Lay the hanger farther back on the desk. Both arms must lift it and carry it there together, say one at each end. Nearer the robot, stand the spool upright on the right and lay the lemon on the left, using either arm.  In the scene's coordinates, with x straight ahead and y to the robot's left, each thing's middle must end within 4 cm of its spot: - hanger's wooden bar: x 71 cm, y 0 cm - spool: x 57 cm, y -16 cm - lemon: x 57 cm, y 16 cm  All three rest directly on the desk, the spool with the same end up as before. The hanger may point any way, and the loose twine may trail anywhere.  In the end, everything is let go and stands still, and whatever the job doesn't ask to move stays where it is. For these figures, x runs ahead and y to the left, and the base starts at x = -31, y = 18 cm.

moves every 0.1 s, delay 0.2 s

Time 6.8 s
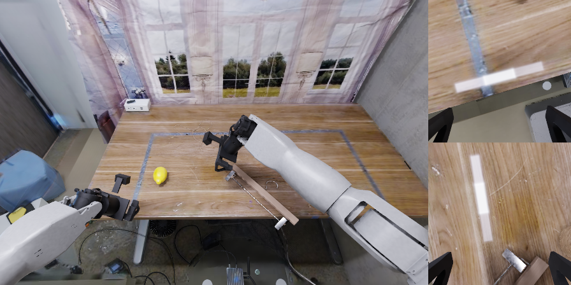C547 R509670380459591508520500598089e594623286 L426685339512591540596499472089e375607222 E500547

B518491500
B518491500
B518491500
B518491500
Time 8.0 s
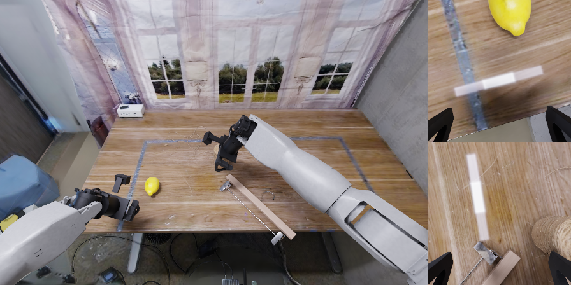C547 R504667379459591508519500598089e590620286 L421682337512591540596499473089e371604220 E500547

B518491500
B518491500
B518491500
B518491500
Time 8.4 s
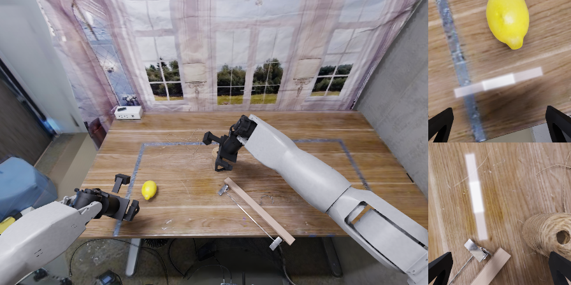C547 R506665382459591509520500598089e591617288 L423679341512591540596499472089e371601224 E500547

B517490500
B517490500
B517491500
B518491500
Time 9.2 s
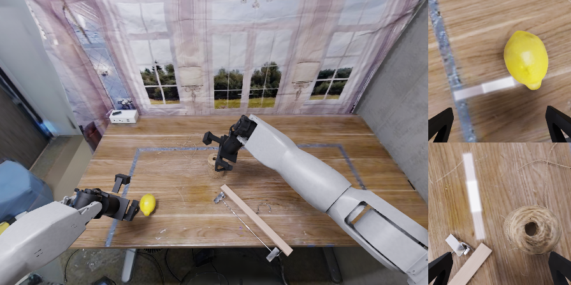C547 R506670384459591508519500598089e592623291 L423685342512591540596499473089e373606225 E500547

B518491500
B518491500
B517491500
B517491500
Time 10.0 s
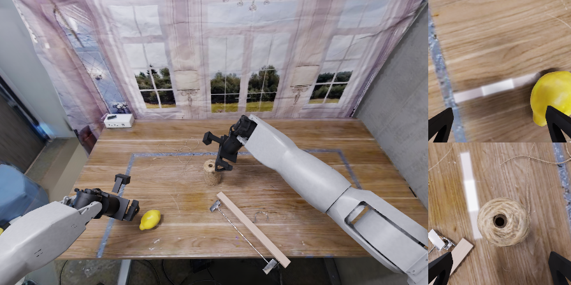C547 R504671380459591508520500598089e590623286 L421685338512591540596499472089e371607221 E500547

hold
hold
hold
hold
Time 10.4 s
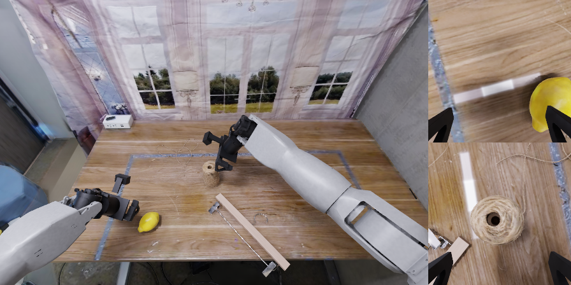C547 R502666380459591508520500598089e587618286 L419680338512591540596499472089e368602221 E500547

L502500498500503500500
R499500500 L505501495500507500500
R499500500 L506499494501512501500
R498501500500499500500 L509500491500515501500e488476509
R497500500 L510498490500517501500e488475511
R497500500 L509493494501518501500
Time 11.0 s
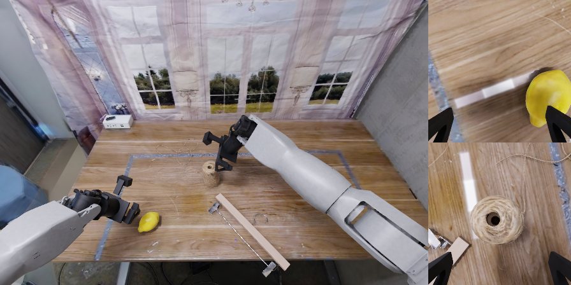C547 R502666380459591508520500598089e587618286 L421681336517591538592499461089e366598222 E500547

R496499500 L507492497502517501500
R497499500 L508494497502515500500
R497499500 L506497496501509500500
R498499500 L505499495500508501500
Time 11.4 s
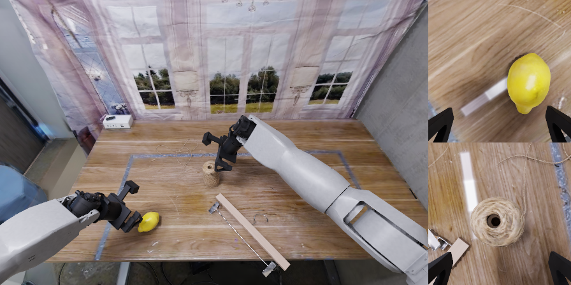C547 R501666380459591508519500598089e586618286 L425680332526591533579499439089e363591225 E500547

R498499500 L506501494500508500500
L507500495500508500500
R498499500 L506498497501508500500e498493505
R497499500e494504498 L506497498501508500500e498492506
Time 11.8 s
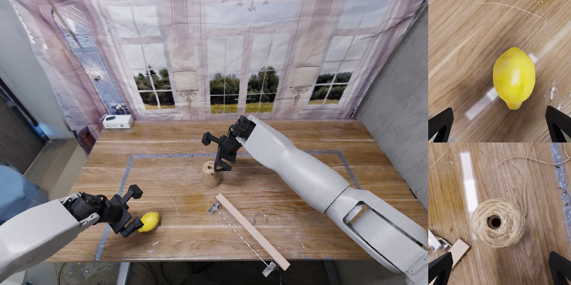C547 R501666380459591508519500598089e586618286 L428681329530591529571499430089e362590226 E500547

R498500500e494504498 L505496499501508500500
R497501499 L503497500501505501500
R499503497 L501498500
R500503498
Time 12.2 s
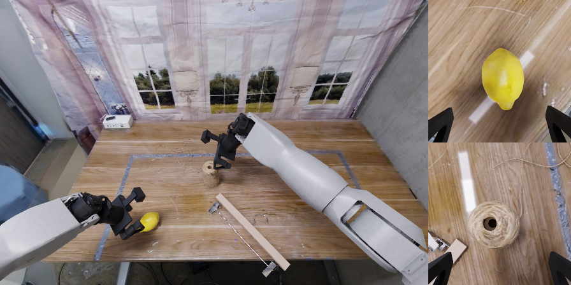C547 R500664381460591509519498598089e585618286 L430681327533591526563499422089e361588228 E500547

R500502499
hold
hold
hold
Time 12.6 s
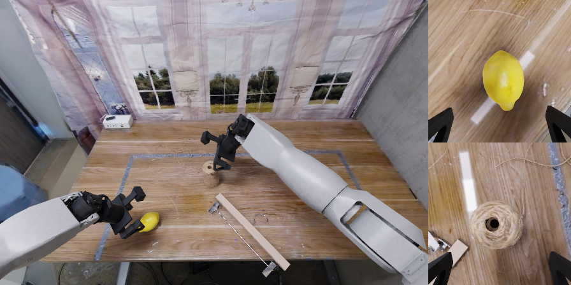C547 R500665380460591509519499598089e584619286 L431680328533591526562500422089e361588228 E500547

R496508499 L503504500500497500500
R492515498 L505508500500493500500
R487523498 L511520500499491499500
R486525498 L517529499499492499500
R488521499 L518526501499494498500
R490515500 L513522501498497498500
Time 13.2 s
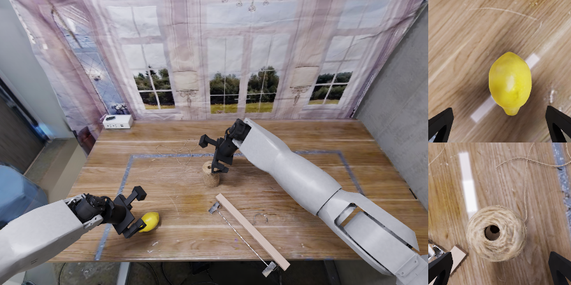C547 R497671380459591509519499598089e581620285 L431683330529591531569502428089e363590228 E500547

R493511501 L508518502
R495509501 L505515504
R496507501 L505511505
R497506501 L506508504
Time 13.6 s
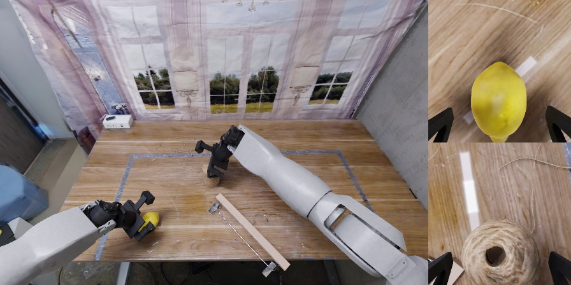C547 R494678380459591508519500598089e577621285 L435692330529591531573500431089e367598229 E500547

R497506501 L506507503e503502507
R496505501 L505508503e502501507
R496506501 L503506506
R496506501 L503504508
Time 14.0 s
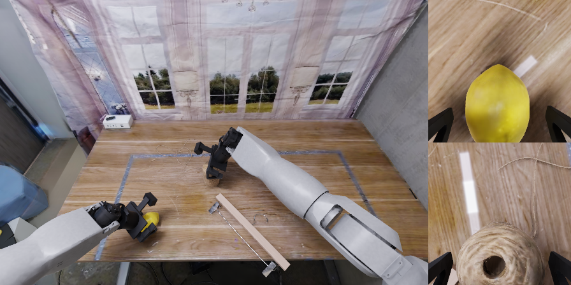C547 R493680380459591508519500598089e575622285 L437696329529591529572499431089e368600230 E500547

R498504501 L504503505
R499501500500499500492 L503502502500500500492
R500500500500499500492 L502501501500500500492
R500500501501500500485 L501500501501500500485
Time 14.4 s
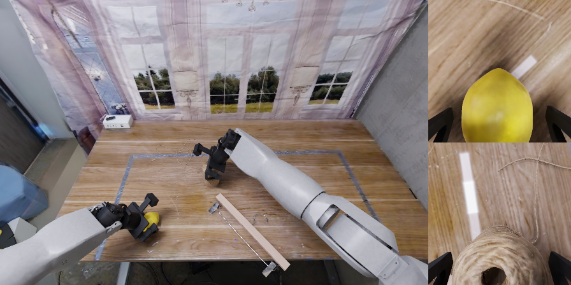C547 R492682381459591508519500598087e573622285 L437697331529591530572499431087e369601231 E500547

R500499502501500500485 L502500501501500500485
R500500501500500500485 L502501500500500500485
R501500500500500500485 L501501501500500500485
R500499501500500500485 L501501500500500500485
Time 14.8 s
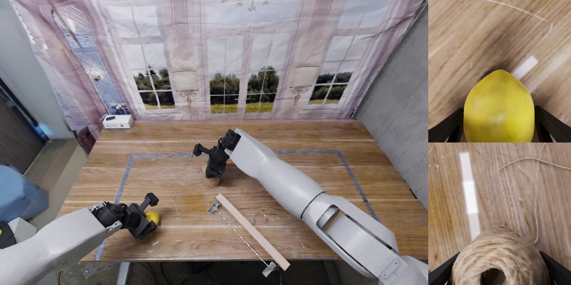C547 R492682381459591508518500598068e573622285 L437697331529591530573500431065e369601232 E500547

R500499501500500500485 L501500500500500500485
R500499501500500500492 L501501500500500500485
R500500500500500500492 L501500500500500499492
R500501500500500500492 L500500500500500500492
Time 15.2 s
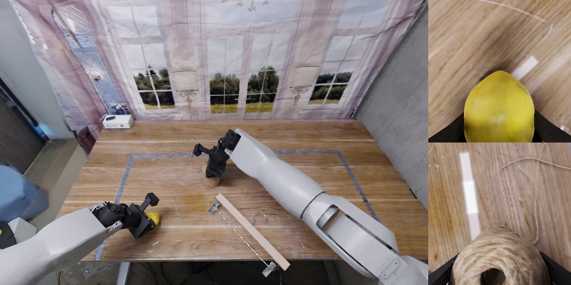C547 R492682381459591508518500598066e573622285 L437697331529591530573500431052e369601232 E500547

L500500500500500500492
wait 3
R506490499 L503492503
R511480498 L506484505500501500490
R522468496 L512473511500502500490
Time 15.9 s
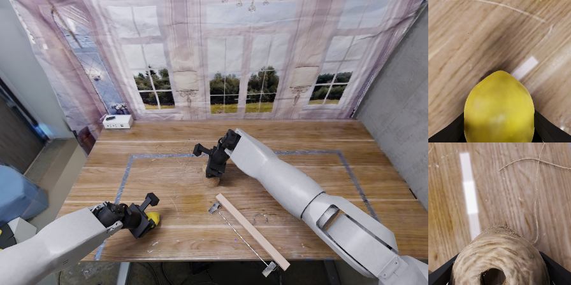C547 R492682380459591508518500598066e574622285 L437697331529591530573500431052e369601232 E500547

R537462499 L518463518501503500490
R544472499 L521469523
R544485499 L524480524501503499490
R540493495 L527488520500503499490e511505524
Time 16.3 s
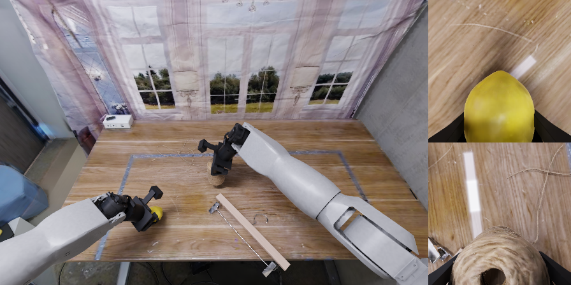C547 R499672378458591507517500599066e583621284 L442688335529591529571500429052e370601235 E500547

R537496493 L526494521500503500490e513505526
R538500492 L524494525501503500490
R538501492 L524495527501503500490
R540500493 L526496525501503500490
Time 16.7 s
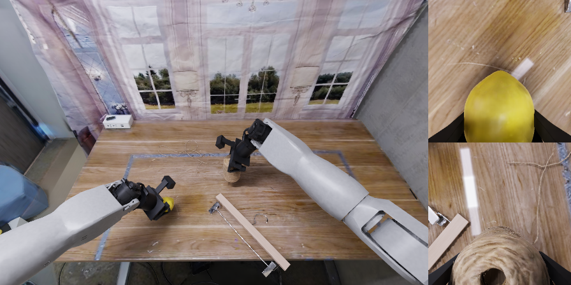C547 R515668377459591508518499598066e596620281 L453685342531591527567499426052e374603244 E500547

R540499494e525502485 L526497525501503500490
R538499494e523501484 L527499521500503500490e517502528
R538501493 L527499522500503500490e517500529
R538502492 L525495527501503500490
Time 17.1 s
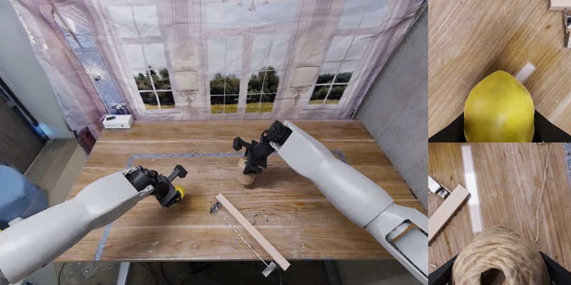C547 R530667375458591508518500598066e606620275 L462684352532591527564500423052e381607253 E500547

R538502491 L525494529502502500490
R537503494 L524499524501502500490
R532505494 L521504517500503499490e517498523
R525505495 L517506513e513496520
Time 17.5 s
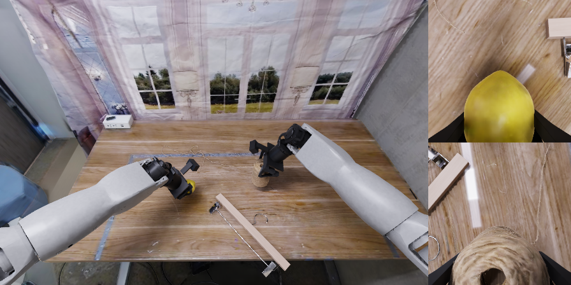C547 R544669372459591508518499598066e615619270 L472684361533591526561500421052e389608263 E500547

R519504495 L512503513
R514503496 L509498515502501500490
R512503497 L508499511
R510502498 L506501508
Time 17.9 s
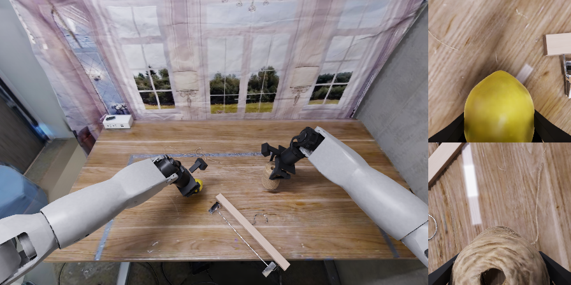C547 R554671371459591508518499598066e620619267 L478688364534591524559499419052e394608269 E500547

R509502498 L504503504e503493510
R508502498 L504504503e502492510
R508503498 L503499507
R508502499 L503497511501500500490
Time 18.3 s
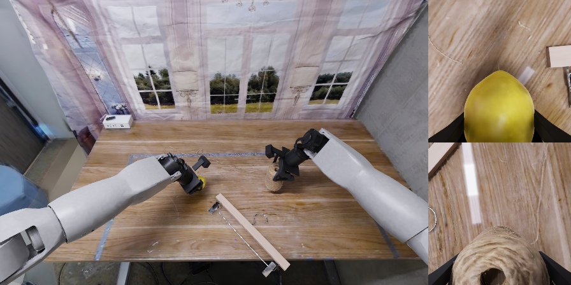C547 R557672370459591508517499599066e622618265 L481689365534591523558499419052e396607272 E500547

R508502499 L503498509
R505500500 L503500504
R503499500 L502499501e500496504
L500500501e498496503
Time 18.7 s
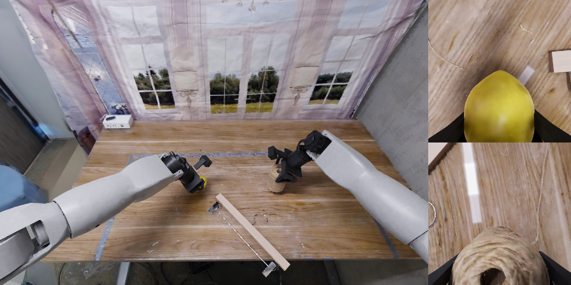C547 R559674369459591507517500599066e622618264 L482689368534591524558499419052e398606275 E500547

L498498503
L499499502
hold
hold
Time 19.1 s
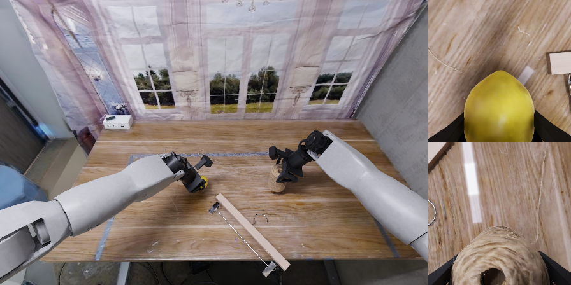C547 R560673369459591507517500598066e623618264 L483689368534591523558499418052e398606276 E500547

hold
hold
hold
hold
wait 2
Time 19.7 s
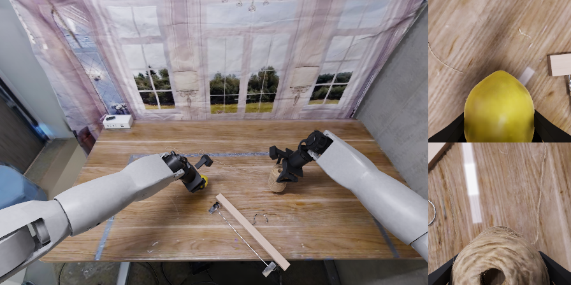C547 R560673369459591507518500598066e623618264 L483689368535591524558499418052e398605276 E500547

hold
R500505500 L500505500
R499510500 L500510500
R499513499 L499513499
R499513498 L501512498
R497511499500500499490 L503511497e502498504
R497508499 L503509497e501497504
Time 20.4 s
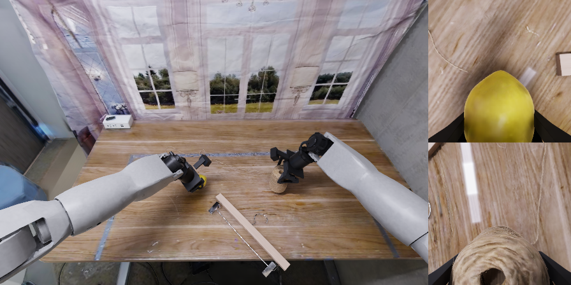C547 R562676370459591508518499598066e623619264 L481691370534591525559500419052e398606276 E500547

R497507499 L501507499
R498508500 L502503503
R499509500 L502505502
R498508499 L502505500500501500490
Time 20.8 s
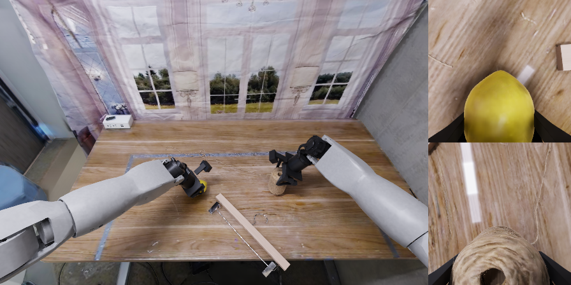C547 R561679369459591508518499598066e622620263 L482696367534591523558499419052e399606276 E500547

R498505499500500500524 L502503499500501500525
R498502500500500500524 L502501499500501500525
R498501500500500500517 L502501499500501500517
R498502500 L502501499
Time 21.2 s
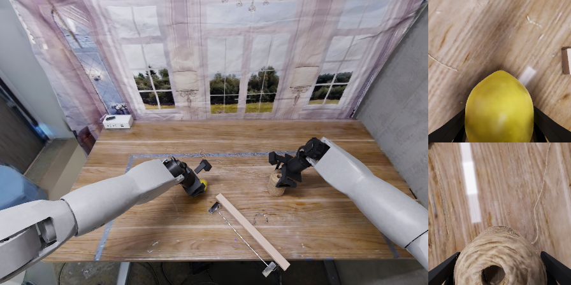C547 R561681369459591508518499598079e621620263 L482697368534591524558500419066e400606277 E500547

R498502500
hold
hold
hold
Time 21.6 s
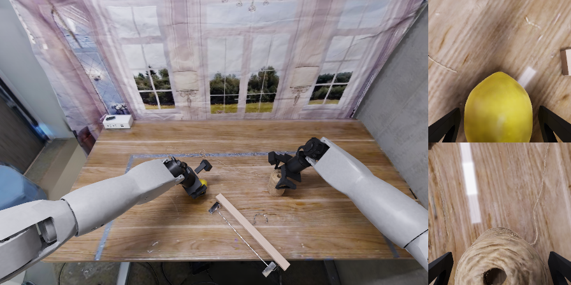C547 R560681370459591508518499598088e621620263 L482697368535591524558500418075e400606277 E500547

hold
hold
hold
hold
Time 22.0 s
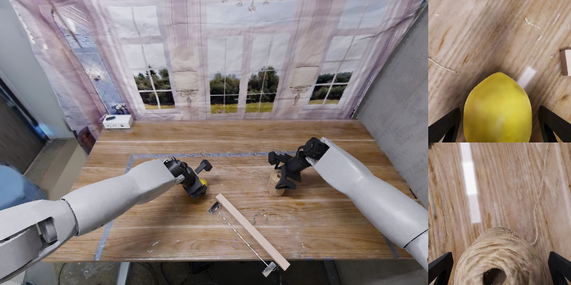C547 R561681370459591508518499598088e621620263 L482697368535591524557500418075e399606277 E500547

R503493499 L495489496
R506486498 L491478494
R511474498 L493470490500507500500
R517466498 L493467490500513500500
R514465492500503500500 L501472496502517501496
R507466486500505500500 L508482498502519500500
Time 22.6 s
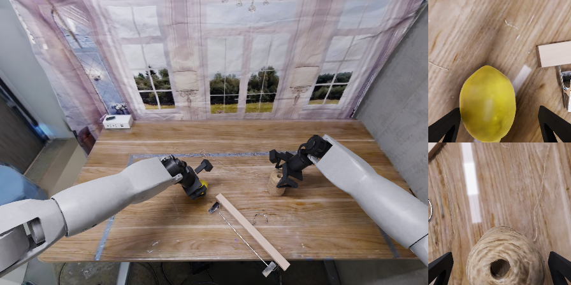C547 R561676368459591508517500598088e624619262 L482689364537591520551498414075e396602276 E500547

R497479473500507500494 L513491497501518500495
R492495463499510500494 L516493497501517500500
R492507465498507500500 L511495499501512500500
R491508464497507500495 L510496498500512500500
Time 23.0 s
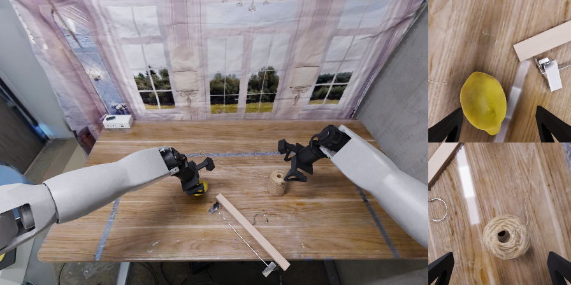C547 R564661364460590514527497596085e631616258 L485683362541590511527499404070e394594281 E500547

R492502465499510500495 L510497497500514500500
R493498471500507501500 L509496500501511500500e508504504
R493503469499507500495 L512496499501512500495e509507503
R492506464498510500495 L513501494500515500495
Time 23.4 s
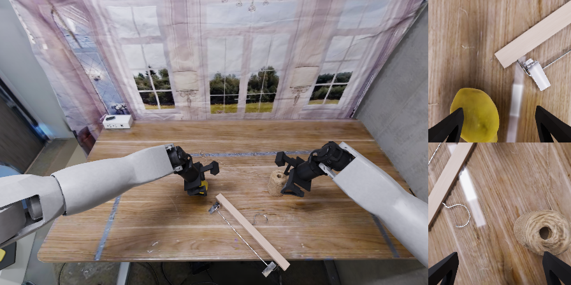C547 R560662352461590518538498592078e633620246 L489682360542591503508499400069e397592285 E500547

R489504467498507501500 L510505491499512500500
R489505466498507501494 L512499497500512500500
R489504464499510500494e396578435 L512498496500515500500
R484503462498511501500e392574436 L510495501501511500500e510506504
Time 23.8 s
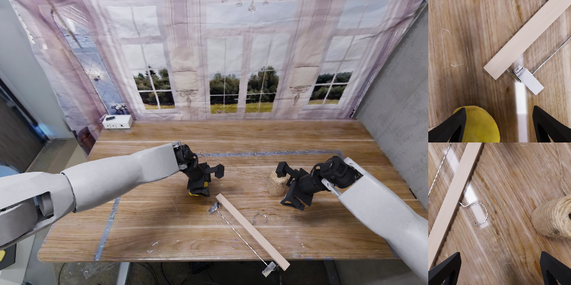C547 R559663341464591521548498588072e632625236 L493683357542591494489499401064e401593287 E500547

R483505449497515502495e383570424 L513495499501512499500e511509502
R487509439496519501495e375563413 L513501494500514499500
R490509441496519501500e379553417 L509506491499512501500
R490509434496522501495e372544410 L511502494500512500493
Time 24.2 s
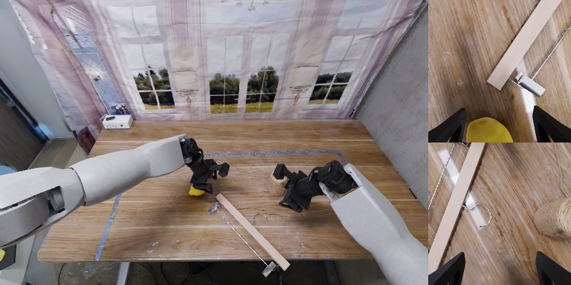C547 R555662338465590525551495586064e617638227 L498679358541590489471501404064e405594290 E500547

R491509429496524501495e366535404 L513498496500515500493e515506505
R492509432496523501500e374525411 L510497500501511500500e513507504
R492515428496524501495e374515405 L514498498500511499500
R492519427496524501495e375506404 L512502492499514500500
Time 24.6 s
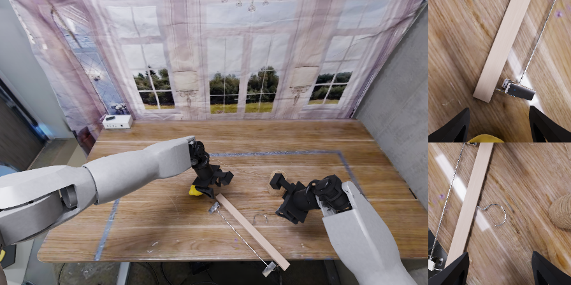C547 R552663329467590529558495581058e597647214 L501681355537591480453500412057e410595292 E500547

R493519431496522501500e382498412 L510502494500512500500
R495525439496520501500e390492421 L511499497500511499500
R496528448496517501500e402488433 L508498498500510500500e512507502
R497529457496514501500e416486446 L507498500501508500500e510508501
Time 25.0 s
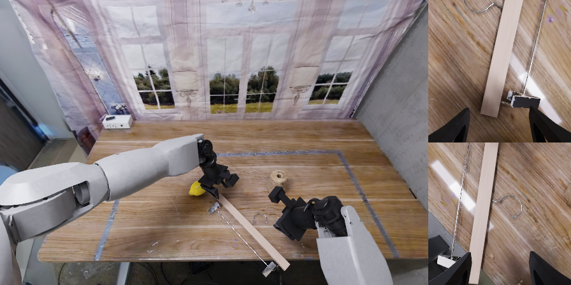C547 R550665319470590532568496573053e576651198 L506681352534590473438500421057e415596294 E500547

R497527466497510501500e433486458 L509500497500506499500
R496523474498507501500e451488470 L505504495499506500500
R496517484498504501500e470492482 L503503496499505500495
R496510493 L503500499500504500495
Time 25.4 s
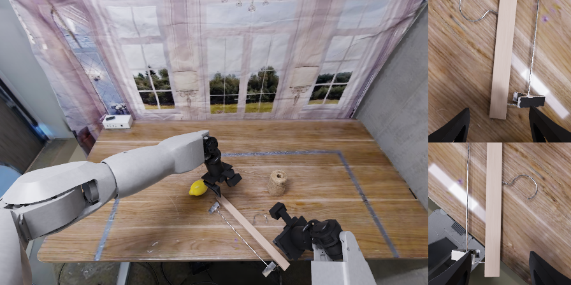C547 R549673309474591534577498564053e557649185 L509679353531590470429501429057e418597295 E500547

R500506501 L504500498500504500500
R502506502 L504501498500504500500
R501507501 L504500499500504500500e505505499
R500504500 L502500500e503506498
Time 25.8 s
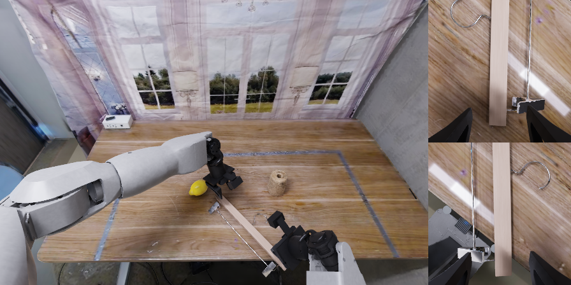C547 R549678305475591533578499562053e549647181 L510680351529590468425500434052e420597296 E500547

R499502500
L500502498
L500502498
L500501498
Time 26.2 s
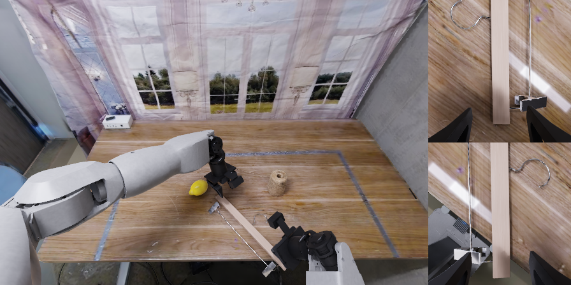C547 R549679305475591533578499562053e549647181 L510679352527591468423500436052e422598296 E500547

hold
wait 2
R499509502 L503510496
R498518504 L507518492
R495528506500499501500 L510528485500499501500
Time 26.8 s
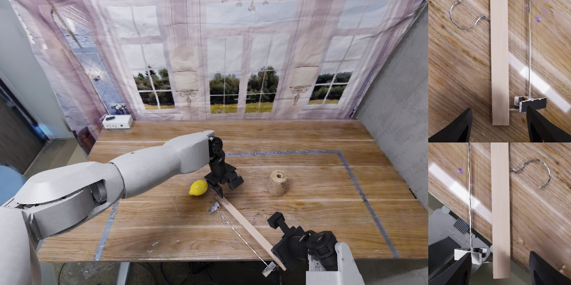C547 R549680306475591533578499563053e549647181 L511680352528591468423501436052e422599296 E500547

R494528508 L512530483
R495525508e508503506 L511527485
R496514505e513504504 L507516492
R499511504 L505512496e506511495
